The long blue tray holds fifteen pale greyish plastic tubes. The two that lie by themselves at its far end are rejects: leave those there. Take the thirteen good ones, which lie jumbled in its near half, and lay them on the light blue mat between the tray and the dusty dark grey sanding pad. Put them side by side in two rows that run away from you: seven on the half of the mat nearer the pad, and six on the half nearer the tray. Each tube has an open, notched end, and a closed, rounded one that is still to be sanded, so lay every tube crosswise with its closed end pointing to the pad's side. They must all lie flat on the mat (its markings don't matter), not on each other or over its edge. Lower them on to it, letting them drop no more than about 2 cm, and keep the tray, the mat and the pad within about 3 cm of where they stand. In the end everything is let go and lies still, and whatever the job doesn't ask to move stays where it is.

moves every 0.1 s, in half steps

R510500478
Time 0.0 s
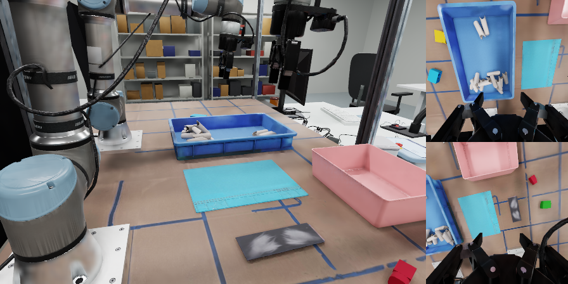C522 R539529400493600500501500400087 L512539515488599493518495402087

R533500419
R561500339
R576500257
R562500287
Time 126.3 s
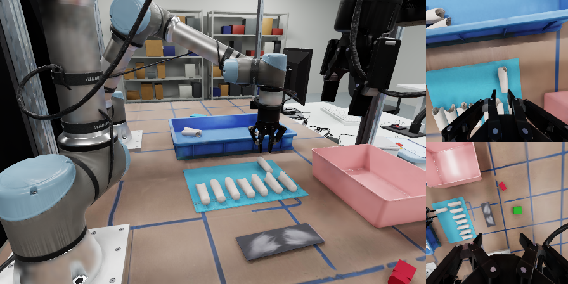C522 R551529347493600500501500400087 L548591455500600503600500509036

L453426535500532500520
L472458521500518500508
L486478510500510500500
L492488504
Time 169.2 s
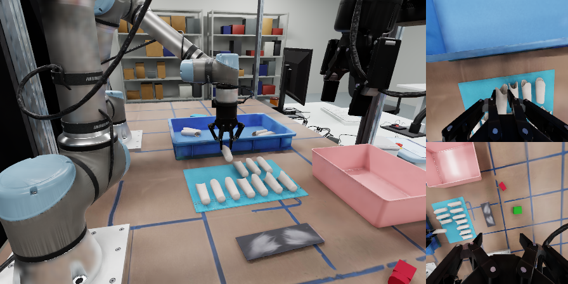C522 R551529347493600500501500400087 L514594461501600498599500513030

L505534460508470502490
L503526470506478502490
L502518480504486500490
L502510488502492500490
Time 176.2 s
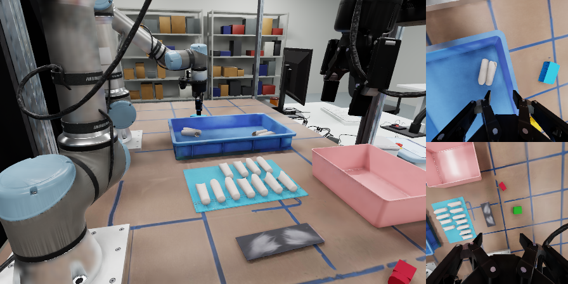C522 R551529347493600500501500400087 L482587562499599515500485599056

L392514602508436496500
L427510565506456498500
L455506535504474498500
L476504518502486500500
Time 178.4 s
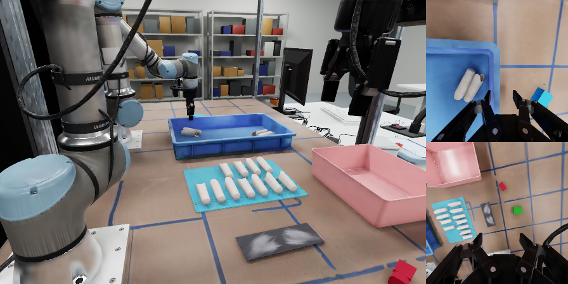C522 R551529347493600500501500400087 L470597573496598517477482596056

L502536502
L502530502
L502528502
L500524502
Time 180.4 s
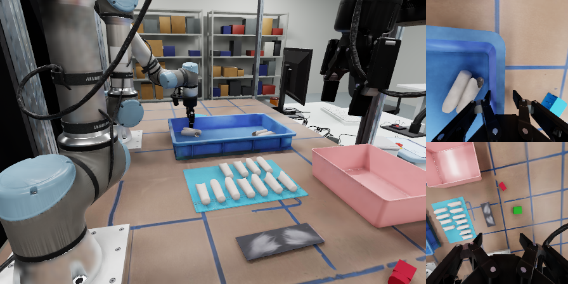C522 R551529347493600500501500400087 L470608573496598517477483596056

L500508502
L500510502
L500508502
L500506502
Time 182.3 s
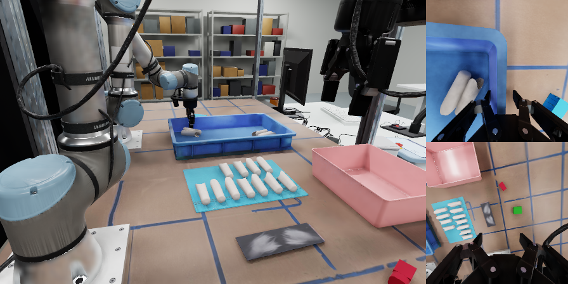C522 R551529347493600500501500400087 L470609573496598517477483596056

L500500498502500500532
L502500494502500500532
L502500490502500500532
L504500486500500500532
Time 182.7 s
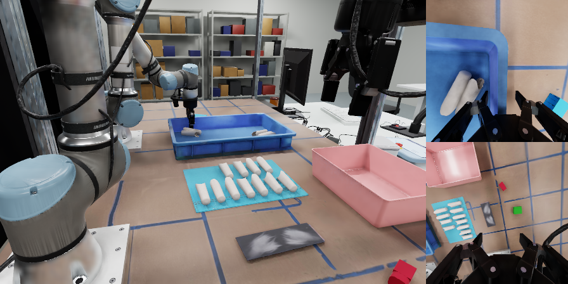C522 R551529347493600500501500400087 L470609573496598518477482596075

L504500484500500500520
L504498484500500500506
L504498482
L504498482
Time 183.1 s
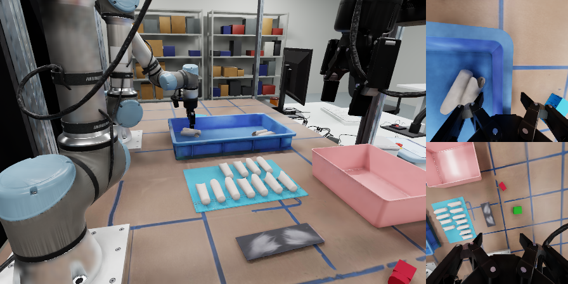C522 R551529347493600500501500400087 L471610571496598517477482596088

L504452488
L502408492
L502366498
L502336502
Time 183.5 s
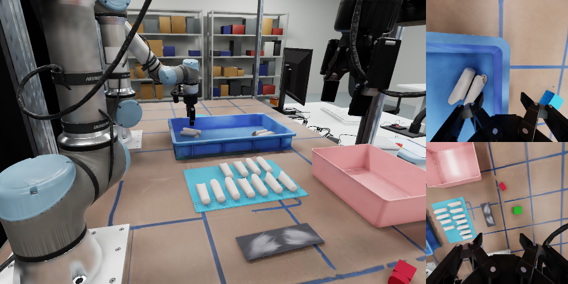C522 R551529347493600500501500400087 L471604570496598517477482596088

L506326476500500500460
L513324450500500500460
L511364450500500500460
L509406460
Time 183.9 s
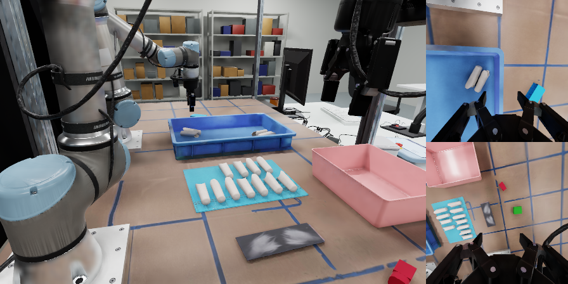C522 R551529347493600500501500400087 L472582566495598517477482596068

L504444474500500500471
L504470486500500498485
L502484494
L502492498
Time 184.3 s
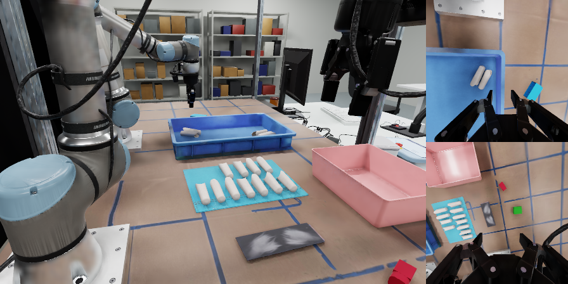C522 R551529347493600500501500400087 L472577564495598517477482596047

L502494498
L502496500
L502496500
hold
L500506506502500500509
L498516514502500500509
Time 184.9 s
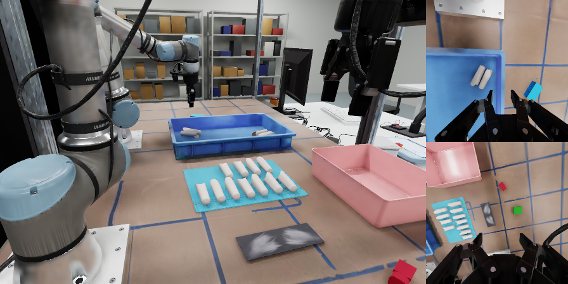C522 R551529347493600500501500400087 L473577564496598517477483596047

L496526520502500500509
L492534524500500500509
L492536526
L492536526
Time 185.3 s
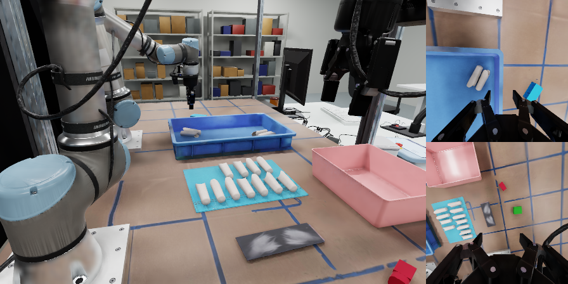C522 R551529347493600500501500400087 L472581567496598517477482596056

L492538528
L492538528
L492540528
L492538528
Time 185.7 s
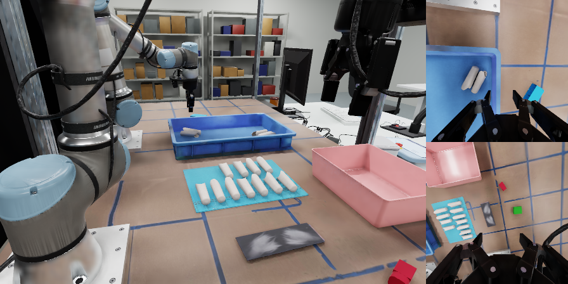C522 R551529347493600500501500400087 L471585570496598517477482596056

L494540522
L496542516
L498546510
L500546506
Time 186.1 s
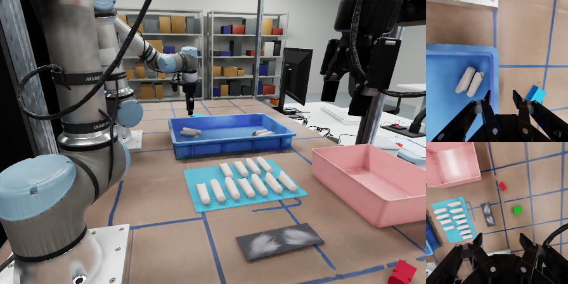C522 R551529347493600500501500400087 L470591572496598517477482596056

L500548504
L500546504
L500546502
L500542502
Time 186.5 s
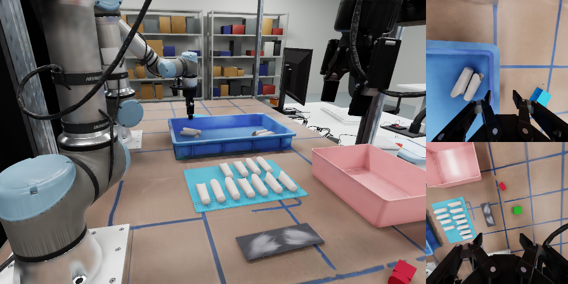C522 R551529347493600500501500400087 L470595573496598517477482596056

L500540502
L500536502
L500530502
L500526502
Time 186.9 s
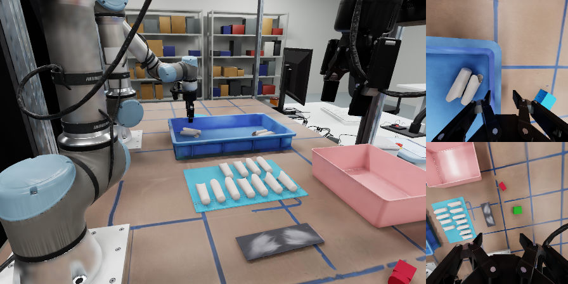C522 R551529347493600500501500400087 L470601573496598517477482596056

L500524500
L500522500
L500522500
L500520500
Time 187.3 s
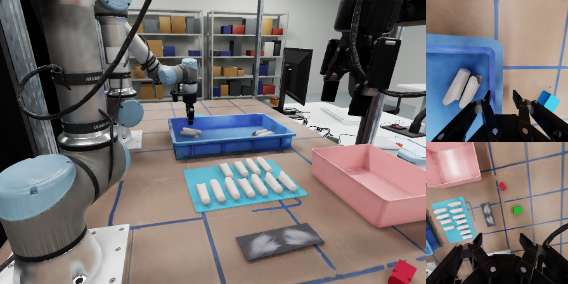C522 R551529347493600500501500400087 L470603573496598517477482596056

L500518502
L500516502
L502514502
L502512500
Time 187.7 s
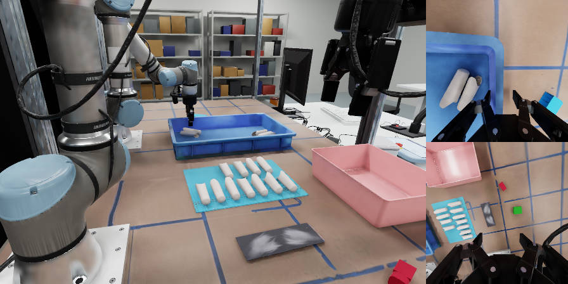C522 R551529347493600500501500400087 L470605573496598517477482596056

L502512500
L500510500
L500510500
L500508500
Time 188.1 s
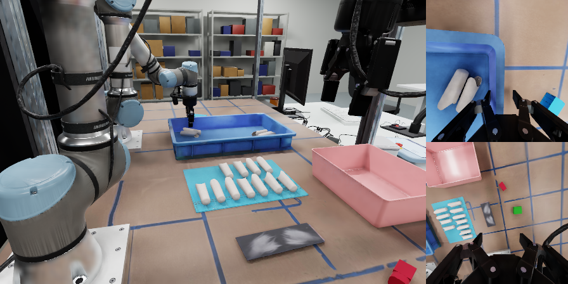C522 R551529347493600500501500400087 L470607573496598517477482596056

L500508500
L500508500
L502508500
L502508500
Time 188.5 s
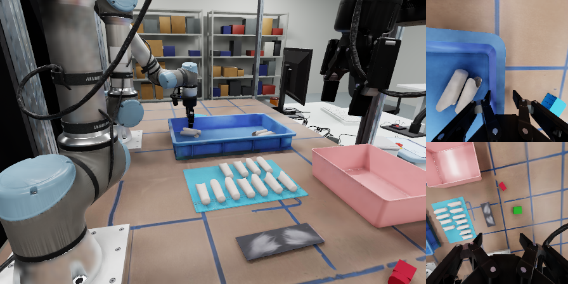C522 R551529347493600500501500400087 L470608573496598517477482596056

L502508500
L500508500
L500508500
L500508500
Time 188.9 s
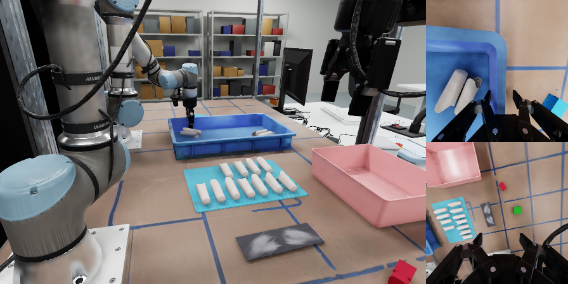C522 R551529347493600500501500400087 L470609573496598517477482596056

L500506502
hold
hold
hold
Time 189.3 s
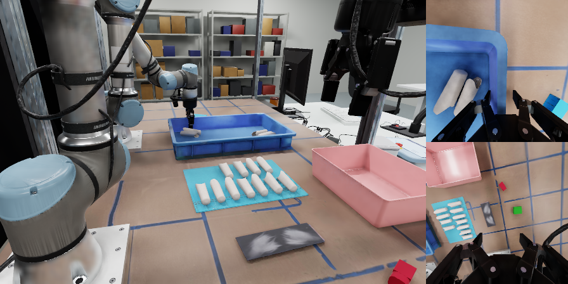C522 R551529347493600500501500400087 L470609573496598517477483596056

hold
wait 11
L500498498502500500532
L502498494502500500532
L502498490500500500532
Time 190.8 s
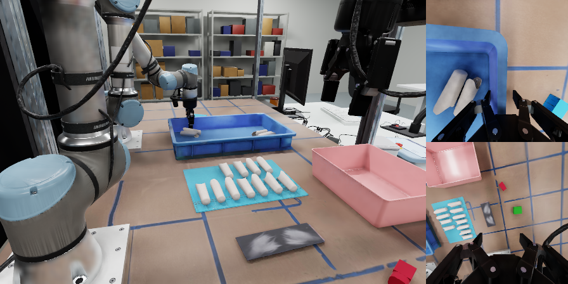C522 R551529347493600500501500400087 L470609573496598517477482596056

L504498486500500500532
L504498484500500500520
L504498482500500500506
L504498482
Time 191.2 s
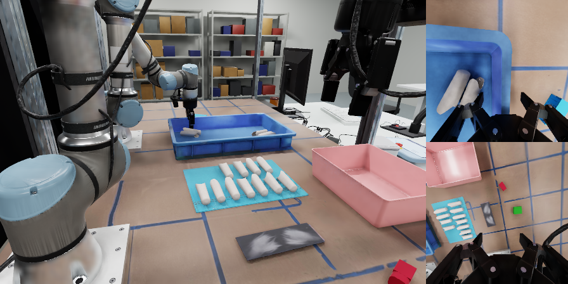C522 R551529347493600500501500400087 L470609571496598517477482596088

L504498482
L504454488
L502408492
L502366498
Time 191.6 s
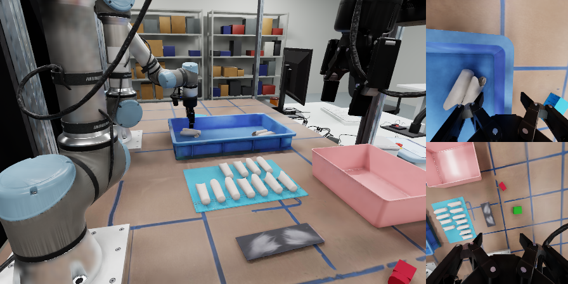C522 R551529347493600500501500400087 L470605570496598517477482596087

L502336502
L508326476500500500460
L513324450500500500460
L513364450500500500460
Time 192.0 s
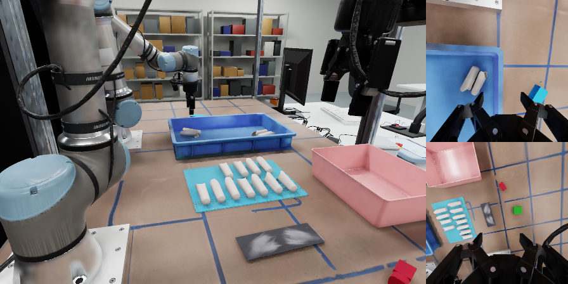C522 R551529347493600500501500400087 L471586568495598517477483596081

L509406460
L504444474502500500471
L502470486502500500485
L502484494
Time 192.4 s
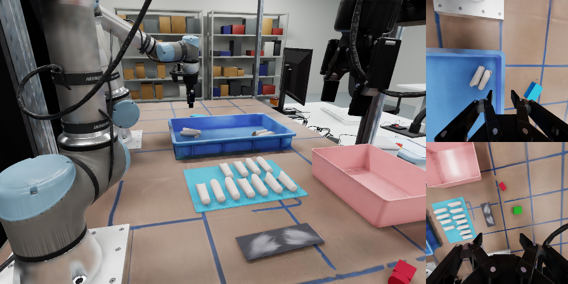C522 R551529347493600500501500400087 L472578564495598517477482596047

L502492498
L502494500
L502496500
L502496500
L510502494500508498500
L528520479496528498500
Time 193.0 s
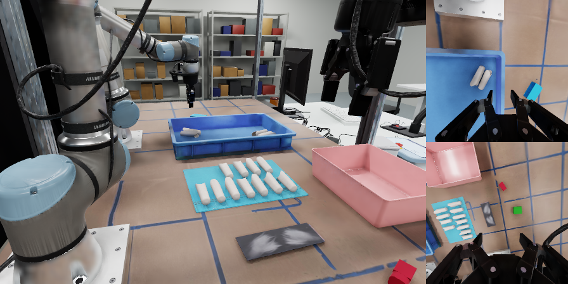C522 R551529347493600500501500400087 L472577563495598518478482596046

L553542457494554498500
L569566435492578500500
L575576423492588500500
L565568429494578500500
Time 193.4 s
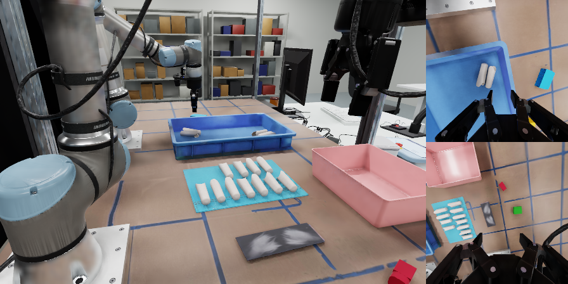C522 R551529347493600500501500400087 L478582558500599516499484599046

L545550447496558500500
L527530466498536500500
L514516480498520500500
L506508490500510500500
